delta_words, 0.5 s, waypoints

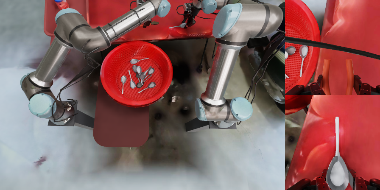R 300 961 850, -25 97 -7, -26 0 97, 44. L -3 878 795, -27 96 -5, -17 0 99, 60. Camera 977, -1 95 30, 100 1 0

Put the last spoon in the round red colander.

R left 32 up 9 near 7 cw 1 close 40 L right 0 close 41
